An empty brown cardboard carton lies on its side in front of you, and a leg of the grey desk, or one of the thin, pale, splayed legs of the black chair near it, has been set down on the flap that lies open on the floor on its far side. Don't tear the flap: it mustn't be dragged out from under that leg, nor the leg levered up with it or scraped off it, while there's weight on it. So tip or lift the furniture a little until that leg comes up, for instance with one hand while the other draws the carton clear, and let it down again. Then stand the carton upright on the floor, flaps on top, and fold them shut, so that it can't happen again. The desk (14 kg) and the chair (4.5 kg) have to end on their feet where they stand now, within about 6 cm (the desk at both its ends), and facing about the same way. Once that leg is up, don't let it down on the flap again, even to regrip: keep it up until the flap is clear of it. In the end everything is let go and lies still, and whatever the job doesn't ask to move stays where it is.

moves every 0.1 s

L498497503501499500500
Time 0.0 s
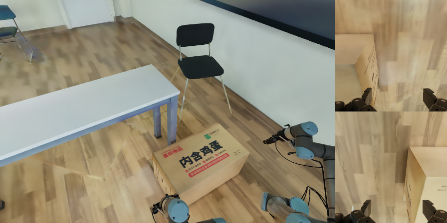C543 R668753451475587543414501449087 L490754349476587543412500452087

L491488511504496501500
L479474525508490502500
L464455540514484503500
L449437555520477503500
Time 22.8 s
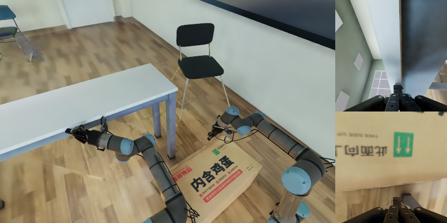C543 R574775469463593499424469442000 L374672402403486520486599503000

R521498512496500504500 L503504499
R519499511496500504500 L502504499
R519499511496500504500 L502504499
R519499511496500504500 L502504499
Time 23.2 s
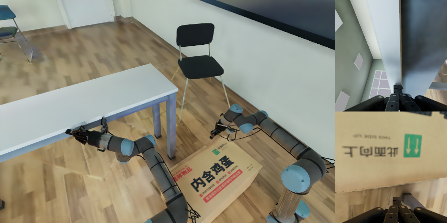C543 R579775472460592496426465443000 L374672401403486520486599503000

R520498512496500504500 L503504499
R521498512496499504500 L503504499
R521498512496499504500 L503504499
R521498512496499504500 L503504499
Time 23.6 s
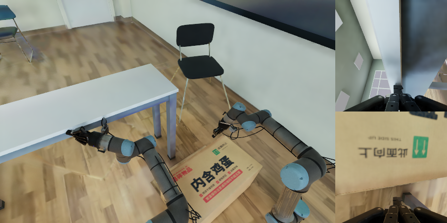C543 R583775474458590493427461444000 L375673401403486520486599503000

R521498513497500504500 L503504499
R519498512497500504500 L502504499
R519498512497500504500 L502504499
R519498512496500504500 L502504499
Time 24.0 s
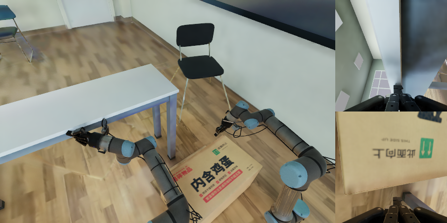C543 R588774477455589490428457445000 L375673400403486520486599503000

R520499512496500504500 L503504499
R520499513496500504500 L503504499
R520499513496500504500 L503504499
R520499513496499505500 L503504499
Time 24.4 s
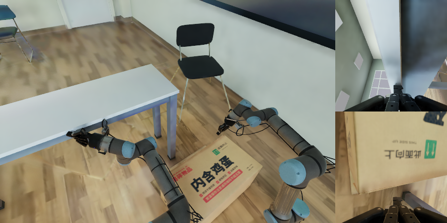C543 R593774481451586487430453447000 L376674399403486520486599503000

R520499513496499505500 L503504499
R519499512496499504500 L502503499
R519500512496500504500 L502503500
R519501512496500504500 L502503500
